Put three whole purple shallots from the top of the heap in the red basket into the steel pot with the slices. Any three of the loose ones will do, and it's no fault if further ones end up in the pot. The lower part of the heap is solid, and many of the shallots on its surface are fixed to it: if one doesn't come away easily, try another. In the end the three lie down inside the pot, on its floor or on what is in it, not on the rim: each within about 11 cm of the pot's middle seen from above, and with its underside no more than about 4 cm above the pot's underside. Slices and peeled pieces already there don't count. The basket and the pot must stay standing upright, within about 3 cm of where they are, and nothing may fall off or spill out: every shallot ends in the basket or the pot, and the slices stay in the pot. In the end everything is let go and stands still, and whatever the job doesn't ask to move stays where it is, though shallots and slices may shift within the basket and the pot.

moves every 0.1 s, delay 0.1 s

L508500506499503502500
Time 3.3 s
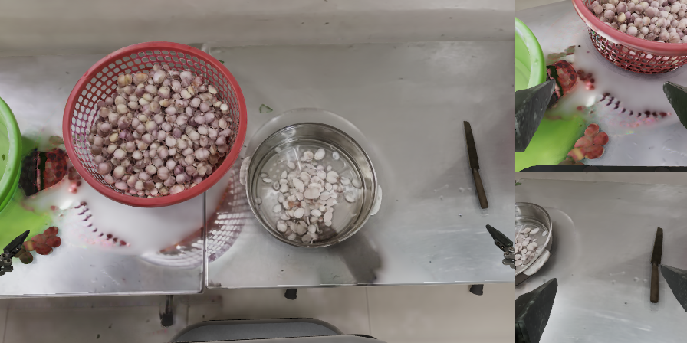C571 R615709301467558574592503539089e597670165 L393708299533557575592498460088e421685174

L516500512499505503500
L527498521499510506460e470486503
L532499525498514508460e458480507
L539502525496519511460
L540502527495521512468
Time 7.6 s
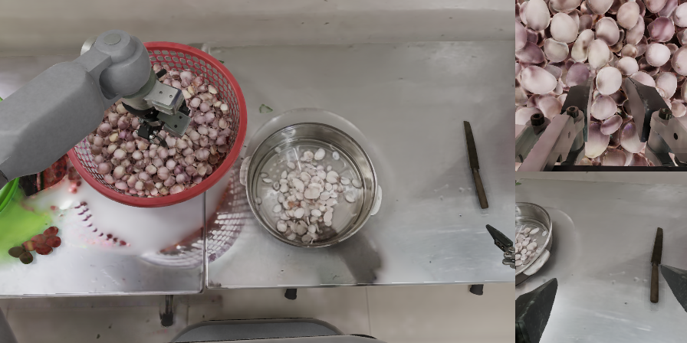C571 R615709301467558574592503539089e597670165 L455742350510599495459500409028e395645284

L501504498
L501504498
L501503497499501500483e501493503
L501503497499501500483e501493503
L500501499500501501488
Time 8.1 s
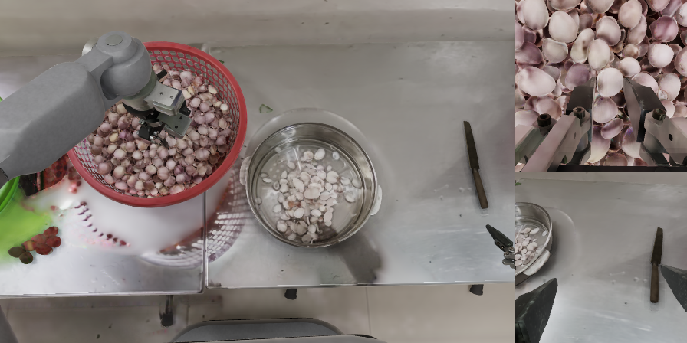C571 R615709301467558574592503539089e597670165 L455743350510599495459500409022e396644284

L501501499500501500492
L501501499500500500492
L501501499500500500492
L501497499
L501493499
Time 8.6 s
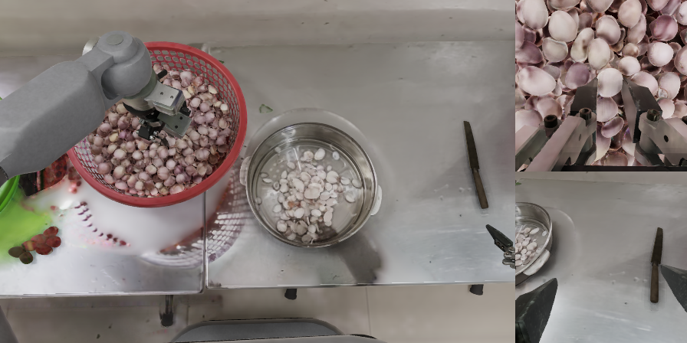C571 R615709301467558574592503539089e597670165 L455743350510599495458500409020e396643285

L501494499
L500492500
L500490500e498486504
L501491501e499484504
L499491502
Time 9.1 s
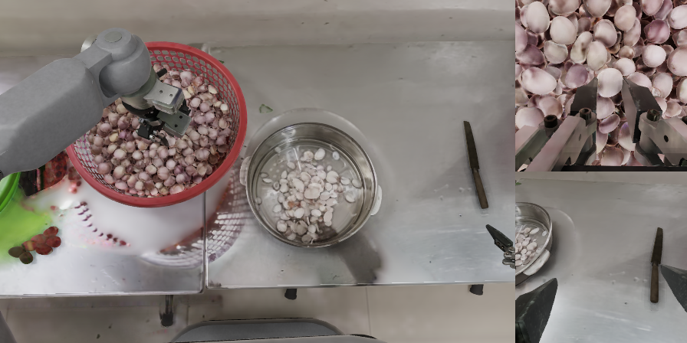C571 R615709301467558574592503539089e597670165 L456740350510599495458500409020e395641285

L500491499
L500492499
L501495500
L500497500e500492502
L501498500e500493502
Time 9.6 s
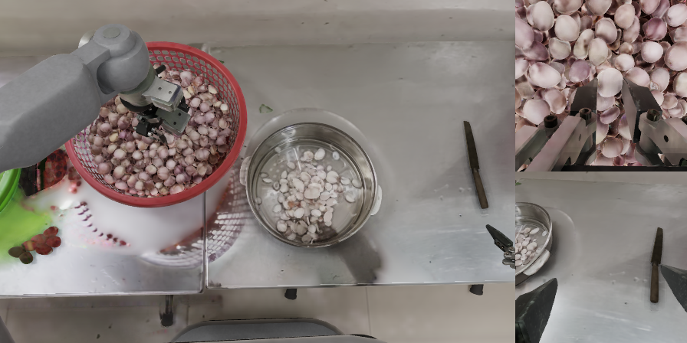C571 R615709301467558574592503539089e597670165 L455738350510599495458500409020e395638285

L500498501
hold
hold
L503487499
L506477498
L512465497500500498490
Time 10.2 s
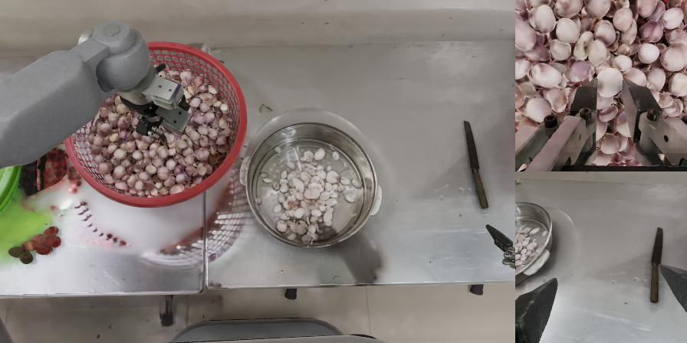C571 R615709301467558574592503539089e597670165 L456735349509599495458499409020e394636286

L516459495499500497490
L528459491499499495490
L538462489499499494490e503481506
L546474483498499493490e508486508
L549485484498499493490
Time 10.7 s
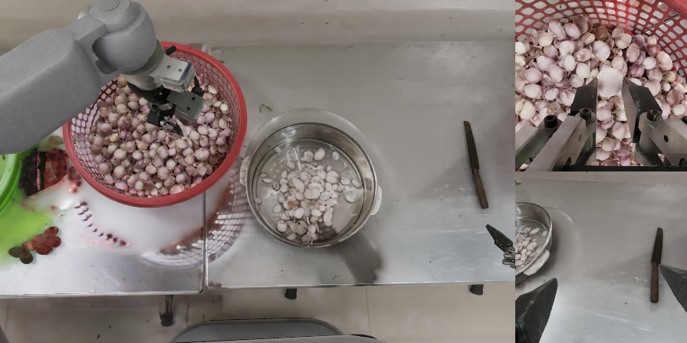C571 R615709301467558574592503539089e597670165 L470717345517598493461500408020e395630287

L551498480497499493490
L553503480497499492490
L552513479497499492490
L550519480497499492490
L545529480497499493490
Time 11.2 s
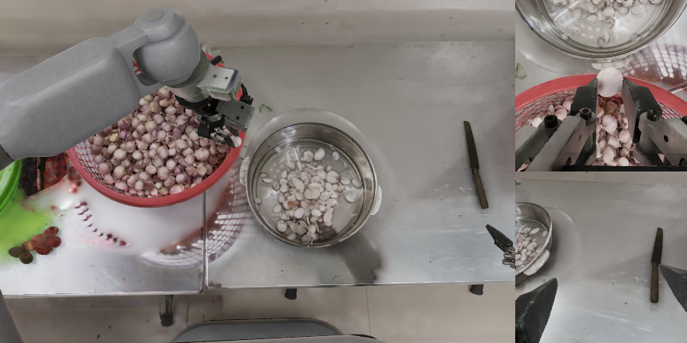C571 R615709301467558574592503539089e597670165 L496717338531595490463502407020e401634292

L541536483497499493490
L533545485497498494490
L527549488497498495490
L520549490497499497490
L516549492
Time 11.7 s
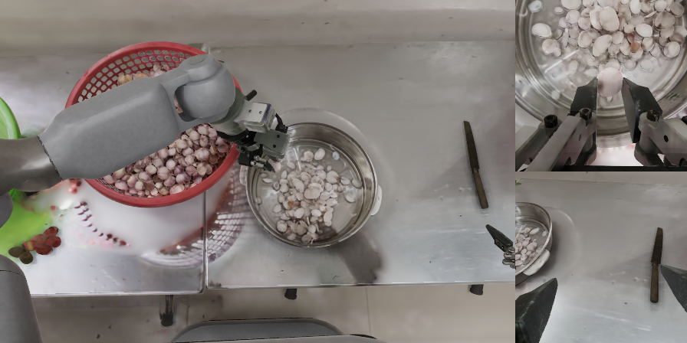C571 R615709301467558574592503539089e597670165 L515736331541590488465503406020e410649292

L511543495
L508537495e513523494
L504527498e508518494
L504519498
L502510501500499499517
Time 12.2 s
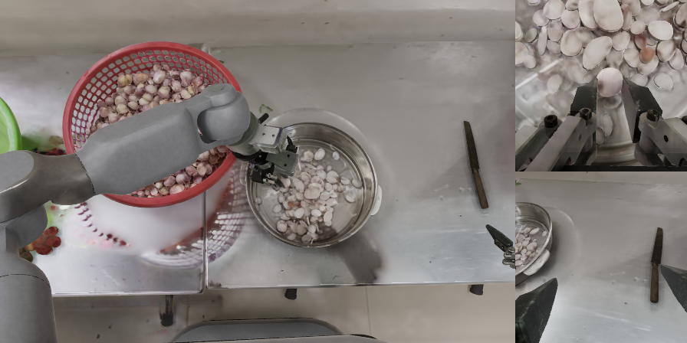C571 R615709301467558574592503539089e597670165 L520754329541590487465502406020e417659291

L500504500500499499517
L499502500500500500514
L500501500500500500505
hold
hold
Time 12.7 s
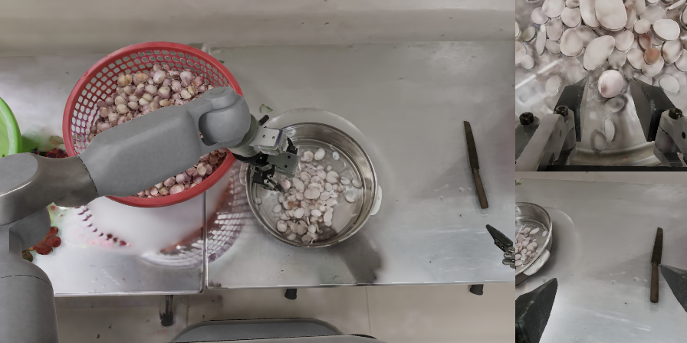C571 R615709301467558574592503539089e597670165 L520755329542590487466502406036e417659291

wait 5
L497488501
L494476502
L490461505
L488454505501501501500
L483449507502501503494
L480446508502501503494
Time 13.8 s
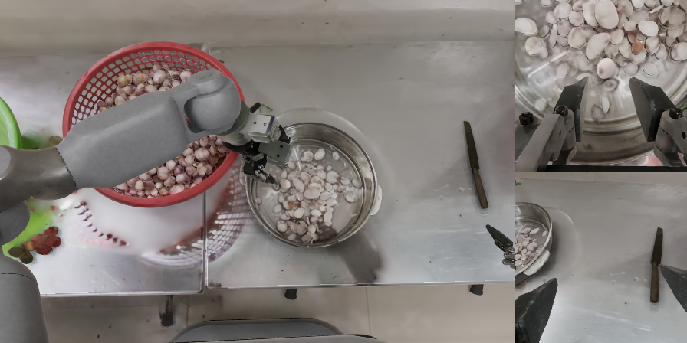C571 R615709301467558574592503539089e597670165 L515741330540591487466501406035e411653291

L473448511503502504495e481474500
L467452512503502505500e482473499
L461461514503501506500
L455468516503501507500
L449479517503501507500
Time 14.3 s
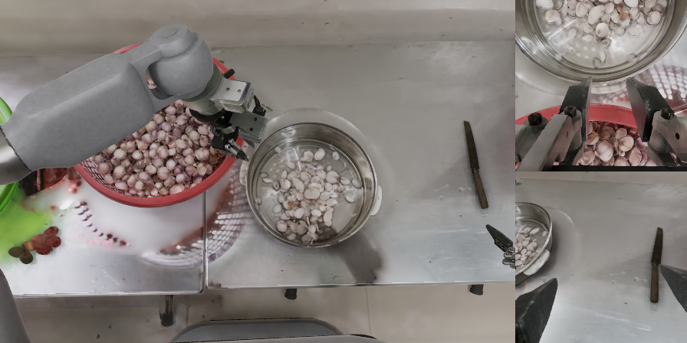C571 R615709301467558574592503539089e597670165 L498719335532594489464501407030e402639291

L447486517503502507500
L445494517503501508500
L445497518503501508500
L444501517502501507500e484480490
L444504518502501506500e485481490
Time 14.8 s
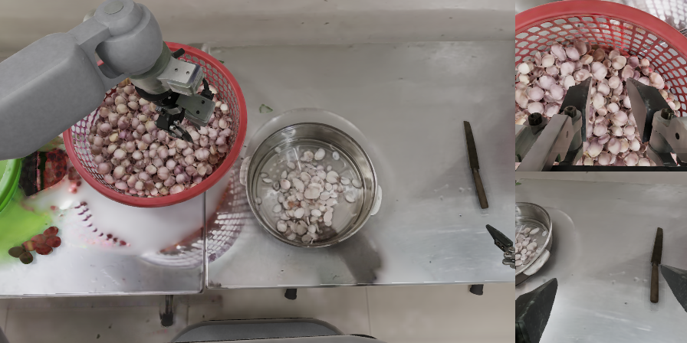C571 R615709301467558574592503539089e597670165 L471715342519598492461500408030e393630286

L446513518502500506500
L449520517502500506500
L462528511501500504500
L472533507501499503500
L483531503
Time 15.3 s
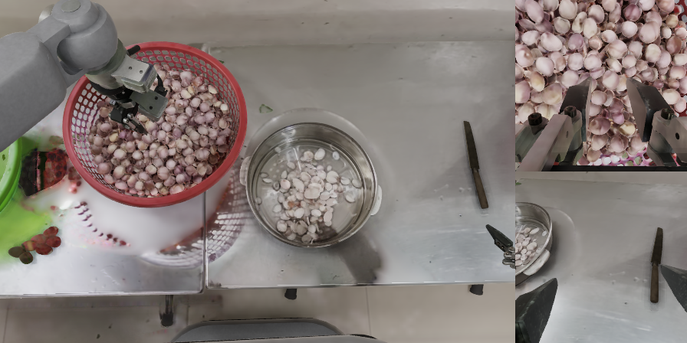C571 R615709301467558574592503539089e597670165 L447723350511599495459500409030e388627282

L489525501e502502502
L495513501e502498502
L497504500
L500498502
L500499502
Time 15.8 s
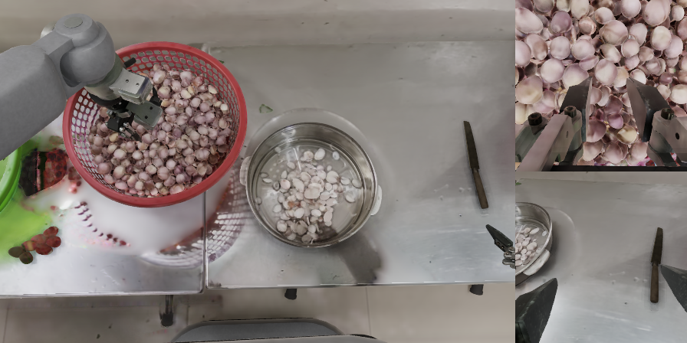C571 R615709301467558574592503539089e597670165 L443732350510599495460499408030e389629282

L500499502
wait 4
L501503500
L502507500
L502510499
L500512497
L499511497
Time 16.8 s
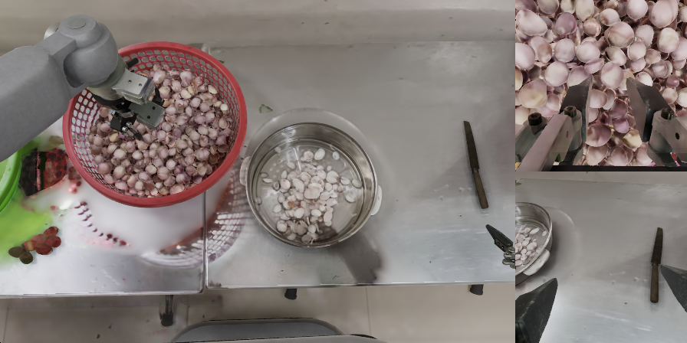C571 R615709301467558574592503539089e597670165 L444734350510599496460500408030e389630282

L500511497
L500510498e503498503
L500508498e503497503
L498505498
L500504498
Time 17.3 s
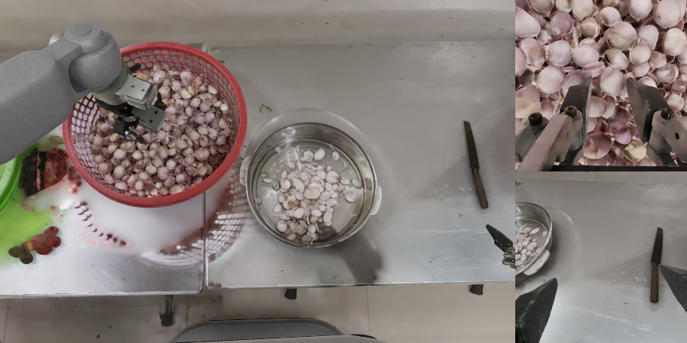C571 R615709301467558574592503539089e597670165 L444737350510599496460500408030e390630283

L500503498499500500483
L500502498499500500483
L500502498499500500488
L500502498500500500493
L500502498500500500493
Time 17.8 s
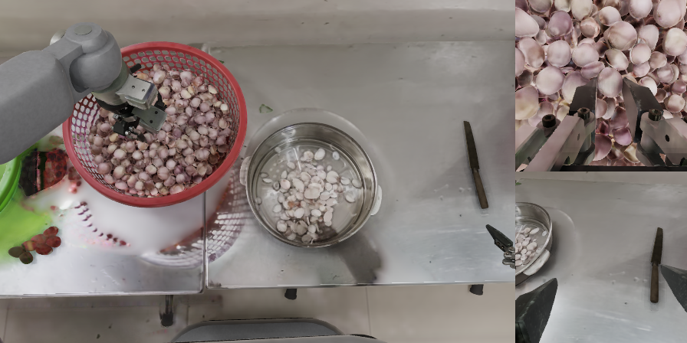C571 R615709301467558574592503539089e597670165 L444738350510599496460500408021e390630283

L500502498500500500493
L500498498
L500494498
L500494499
L500491501
L500489501
L500490502
L500490502
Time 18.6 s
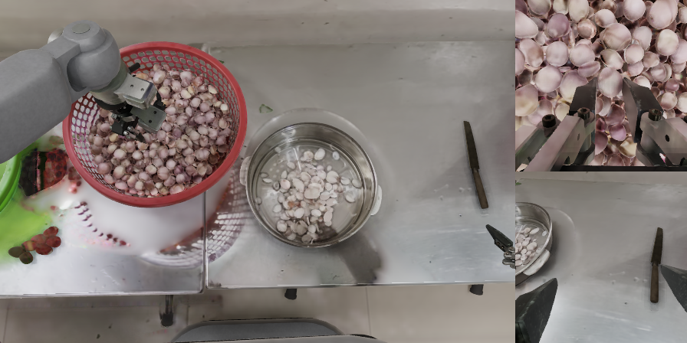C571 R615709301467558574592503539089e597670165 L444735349509599495460499408021e390629283

L500489501e500489501
L500491502e500489502
L499495502
L500498501
L501497501
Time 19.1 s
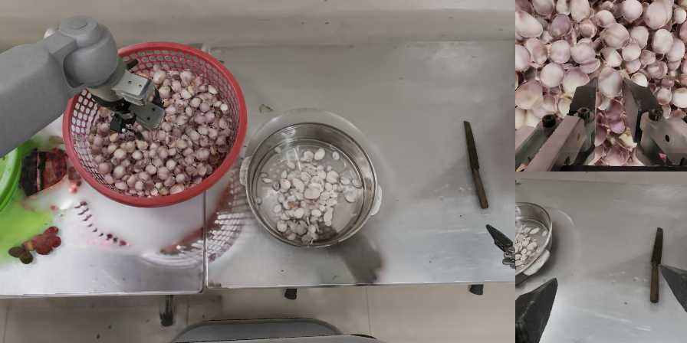C571 R615709301467558574592503539089e597670165 L444733349509599495460499408021e390626283

L500497502
L500497502
hold
hold
hold
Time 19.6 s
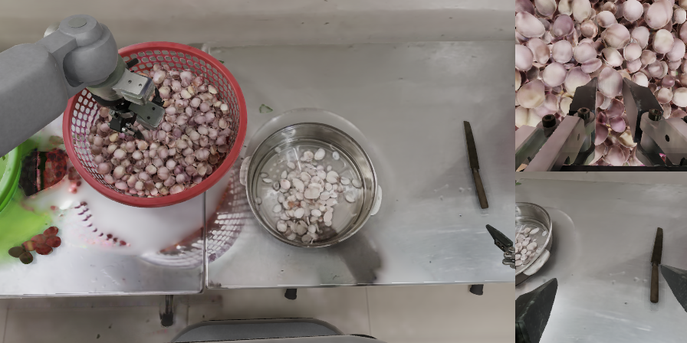C571 R615709301467558574592503539089e597670165 L444732350510599495460500408021e389625283

hold
L503489499
L507478497
L516467494500500498490
L523463491499500497490
L534468486499500496490
L544474482499500495490
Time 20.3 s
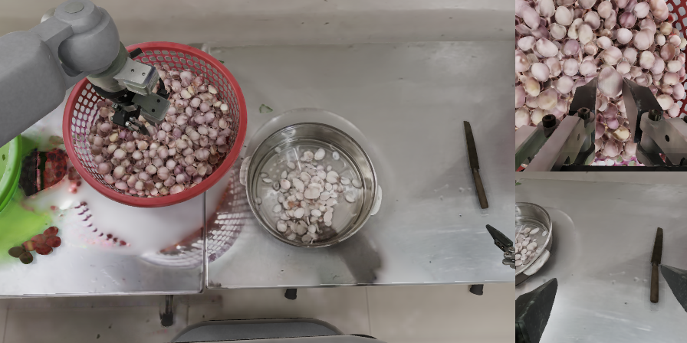C571 R615709301467558574592503539089e597670165 L451720347512599494461500408021e389622283

L551485477498501494490
L552492477498500494490
L552499476498500494490
L552502475497500493490
L552506475497500493490
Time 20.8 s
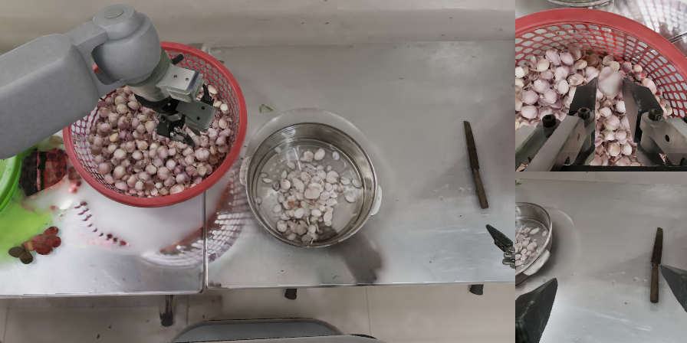C571 R615709301467558574592503539089e597670165 L477714337523597492463501407021e393623286

L551510476498499493490
L550517475497499493490
L547521475497500493490
L544529477497500493490
L541534479497499494490
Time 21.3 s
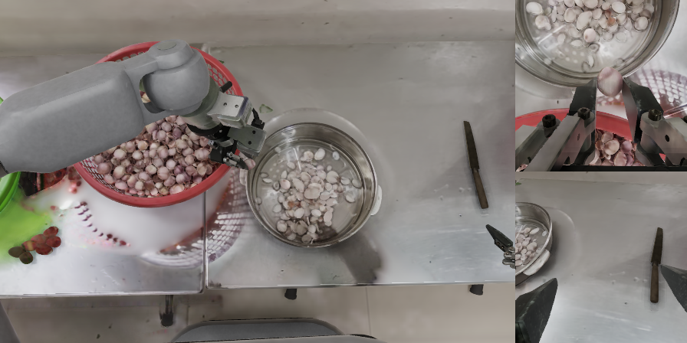C571 R615709301467558574592503539089e597670165 L502721327535593489464503407021e400632291

L535541482497499495490
L531545484498499496490
L523548487
L518548489
L512541493e516528496
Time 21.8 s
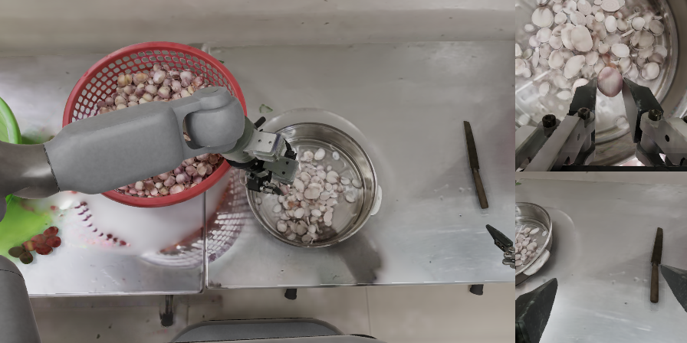C571 R615709301467558574592503539089e597670165 L519741320542590488465503406021e409647293

L508536495e512525495
L506526497
L505520498
L502511500499500500516
L500505499499500500516
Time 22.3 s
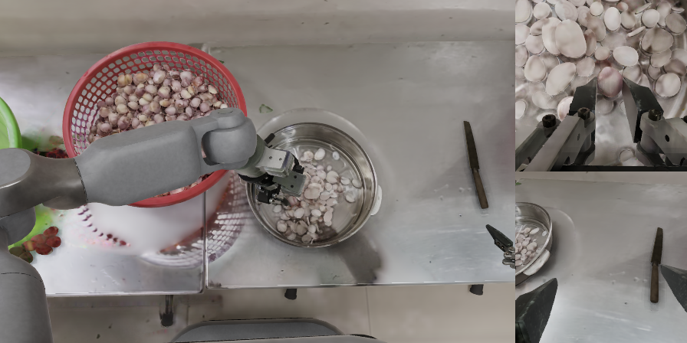C571 R615709301467558574592503539089e597670165 L523754318542590487466503406022e414656292

L499502500500500500513
L500501499500500500505
hold
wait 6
L497488502
L493476503
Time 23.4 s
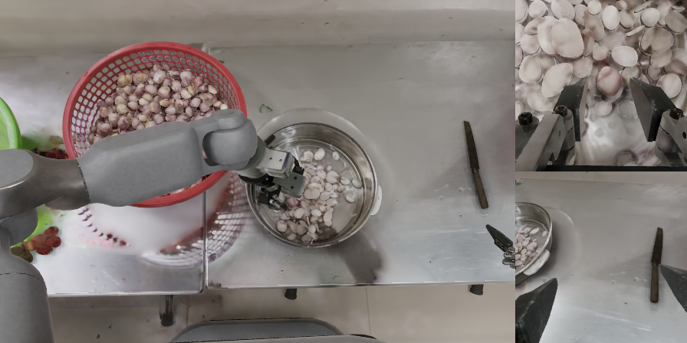C571 R615709301467558574592503539089e597670165 L523755318542590487465502406036e414655292

L489462506
L487455507
L481450509502501502488
L476449511503502504488
L469452513503503505491
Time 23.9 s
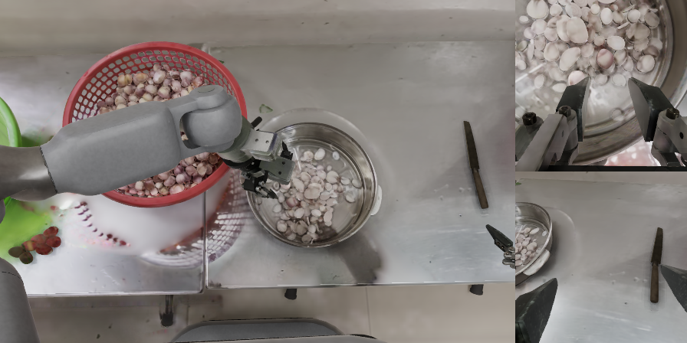C571 R615709301467558574592503539089e597670165 L514736321539591487465502406030e406645291

L464456515503503505500
L457464518503502506500
L454470518503503506500
L450478519503503507500e481479489
L448483520503503507500e482482488
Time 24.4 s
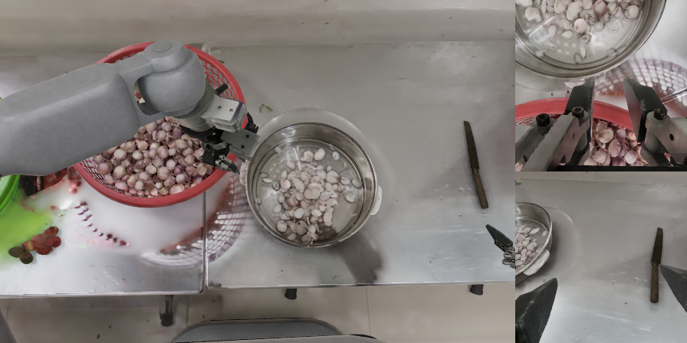C571 R615709301467558574592503539089e597670165 L493718327529595489460502408025e396630289

L448489520503503507500
L445494522503502507500
L445501521502502507500
L444506521502501507500
L449517519502501506500
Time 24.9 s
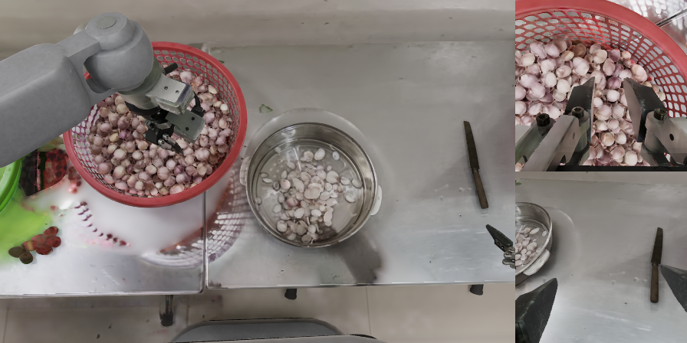C571 R615709301467558574592503539089e597670165 L466715336517598492455501411025e389624283

L453527517502501505500
L466534511501501504500
L476537507
L487532504
L490526502
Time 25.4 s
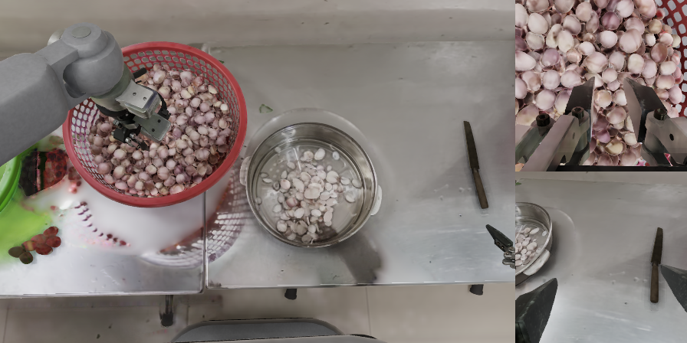C571 R615709301467558574592503539089e597670165 L448729342510599495453500412025e386626280

L496514501
L498505501
hold
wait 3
L500503500
L500506500
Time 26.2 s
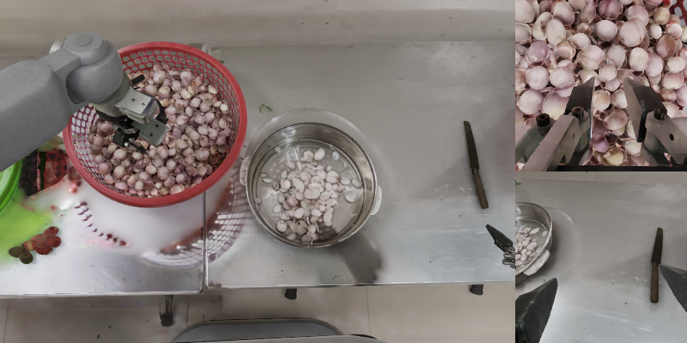C571 R615709301467558574592503539089e597670165 L447734342510599494453499411025e387628280

L500508499
L500509498
L500509498
L500509498
L500508499
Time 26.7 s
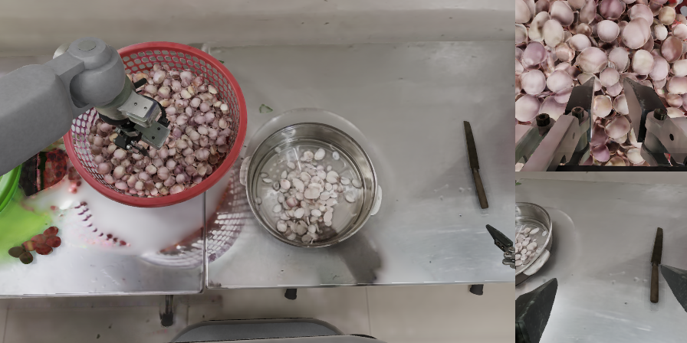C571 R615709301467558574592503539089e597670165 L447737342510599494453500411025e387630280

L500508499
L500508499
L500507499
L500505499
L500503499
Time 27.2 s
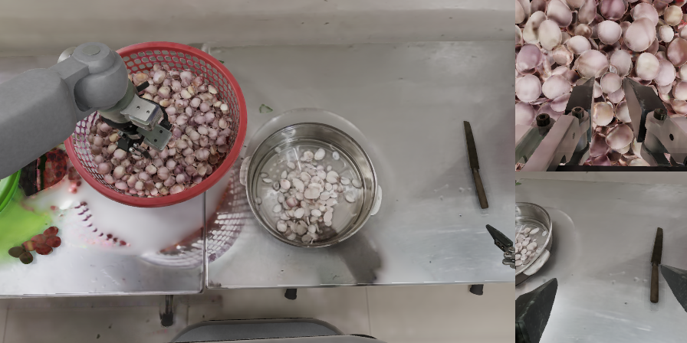C571 R615709301467558574592503539089e597670165 L447740342510599495453500411025e388631281

L499502498500500501484
L499502498500500501485
L500501498500500500489
L500501499500500500493
L501501499500500500493
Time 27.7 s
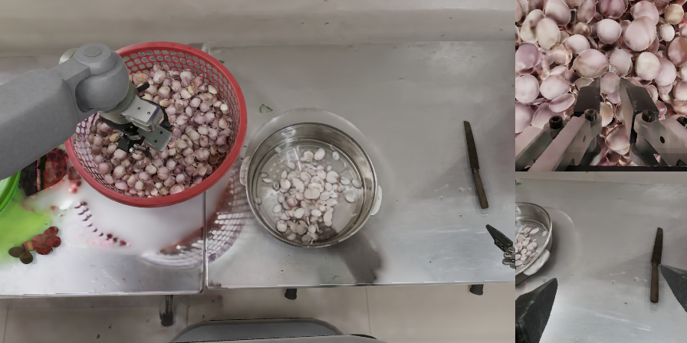C571 R615709301467558574592503539089e597670165 L447741342509599495453500411016e388631281

L501501499500500500493
L500497499
L500493499
L500493500
L500491502
L500489502
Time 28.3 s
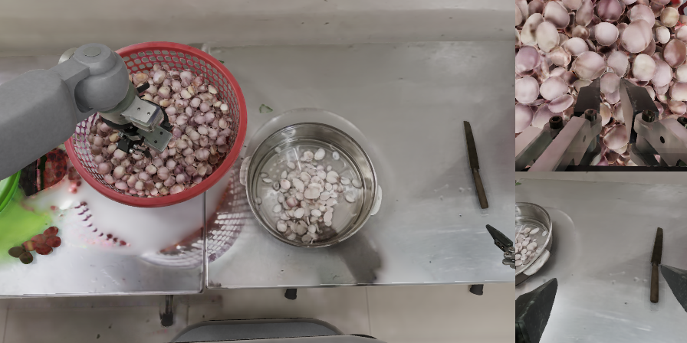C571 R615709301467558574592503539089e597670165 L447740342509599494453499412016e388630281

L500491502
L499491502e500491501
L499489501e499490501
L498491503
L499496501
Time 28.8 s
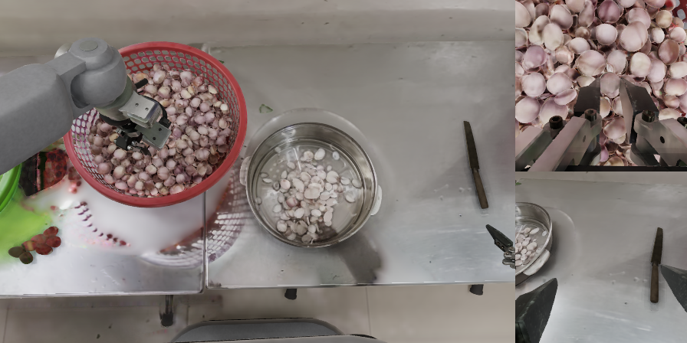C571 R615709301467558574592503539089e597670165 L447736342509599495453500412016e387628281

L499498500
L499498501
L499498501
L499498501
L499499501
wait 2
L502487499
L506476498
L517464497500500498490
L524459493500500497490
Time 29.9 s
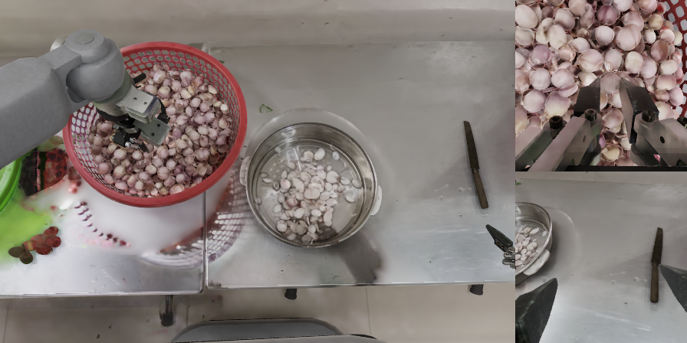C571 R615709301467558574592503539089e597670165 L448729341509599494454499411016e387625280

L535462489499500496490
L545469485499499495490
L553482481499499494490
L556490479498499493490
L557499478497499493490
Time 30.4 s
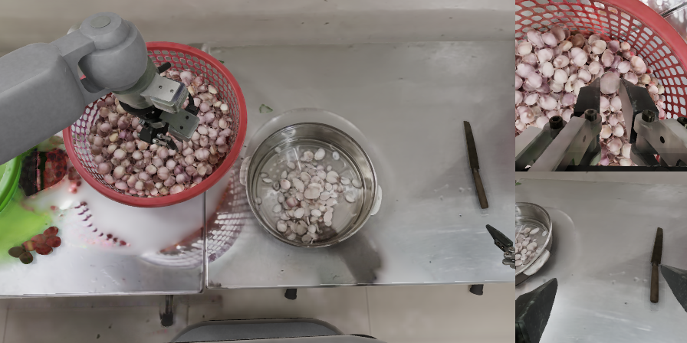C571 R615709301467558574592503539089e597670165 L468715335518598492458501409016e389622283

L556504478498499493490
L556510478498498493490
L555513477497498493490
L554518477497499493490
L553521478497499493490
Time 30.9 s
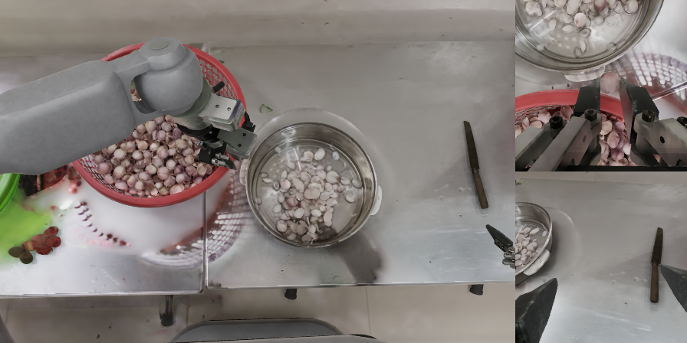C571 R615709301467558574592503539089e597670165 L497718326530595490462502408016e398630290

L551526478497498493490
L548529480497498494490
L543535482497498495490
L541540484498498495490
L531545487498498497490
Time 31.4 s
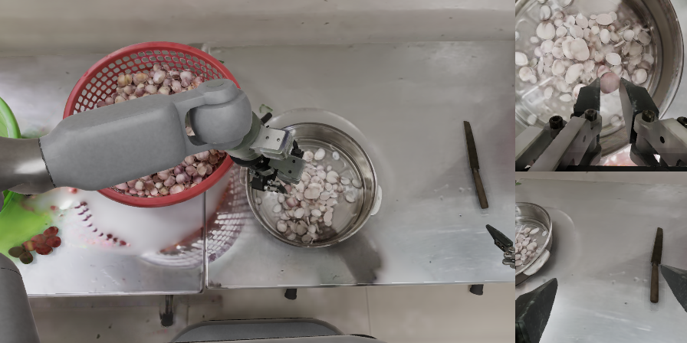C571 R615709301467558574592503539089e597670165 L521732318540591488465503406016e409644294

L525547488
L517543492
L512537494
L507528498
L505521498
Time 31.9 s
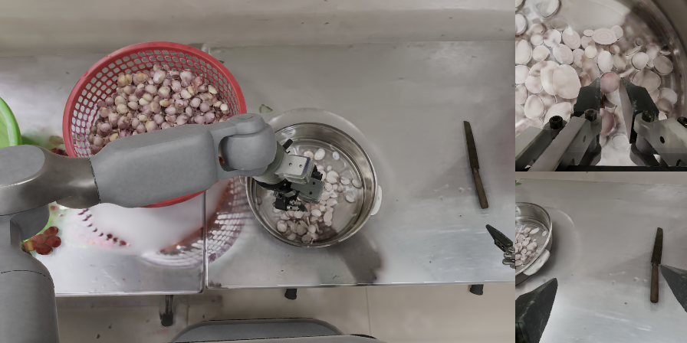C571 R615709301467558574592503539089e597670165 L531751314542590487466502406016e419656293

L503511499500500500521
L501505499500500500521
L502501500501500500517
L502501500501500499506
L502501499
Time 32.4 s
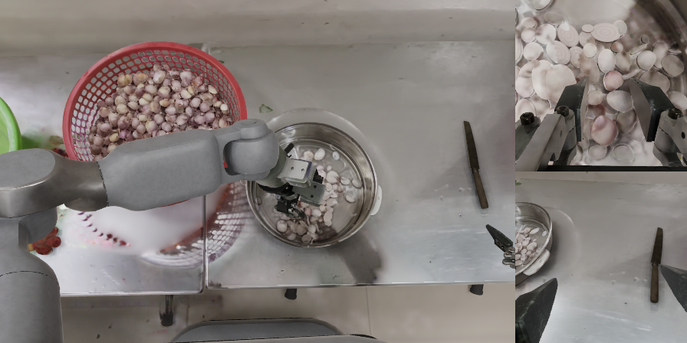C571 R615709301467558574592503539089e597670165 L532755314542590487466502406035e421659293

L501501498
hold
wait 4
L499489500
L498479500
L497467502
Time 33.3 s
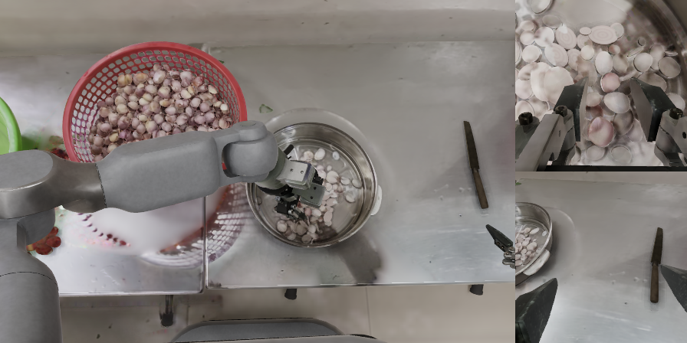C571 R615709301467558574592503539089e597670165 L532754313543590487466503406036e419658293

L495462503
L487458506
L481456507
L472461511
L468466512
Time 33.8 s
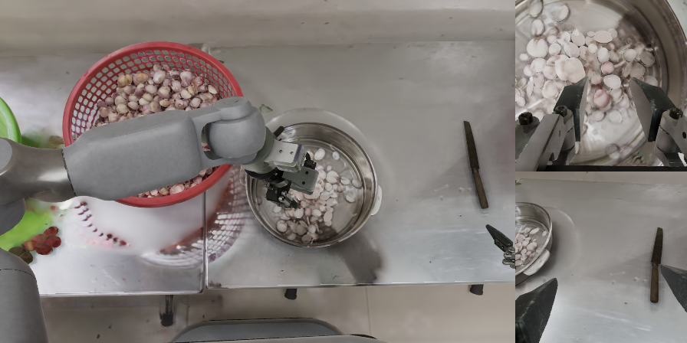C571 R615709301467558574592503539089e597670165 L525735315543590487466503406036e411649293

L466475512
L470480511
L475486508
L480488507
L490493503e494489499
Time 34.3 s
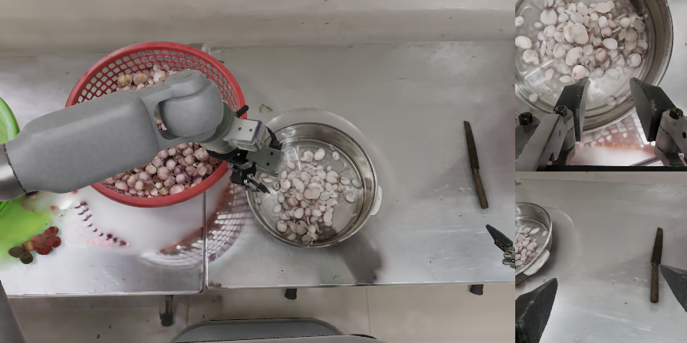C571 R615709301467558574592503539089e597670165 L510725320543590488466503406036e400640289

L497496502e499492502
hold
hold
hold
hold
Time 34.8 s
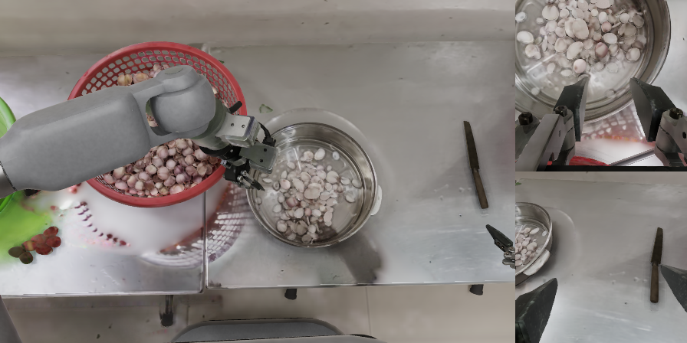C571 R615709301467558574592503539089e597670165 L508724321543590488466503406036e398638289

hold
hold
hold
hold
hold
